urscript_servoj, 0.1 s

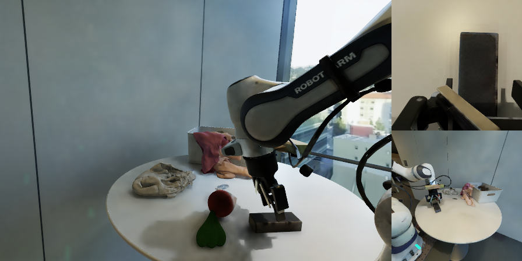R joints -10 -40 19 -162 -3 112 -50, 267 -13 48, -19 -26 -95, -82 57 1, 72. Camera 32 486 331, 73 -66 -15, -67 -74 4
servoj([-0.1712, -0.6952, 0.3339, -2.8236, -0.0608, 1.9622, -0.8722])
rq_move(45)

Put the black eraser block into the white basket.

servoj([-0.1681, -0.6697, 0.3404, -2.8630, -0.0562, 2.0462, -0.8583])
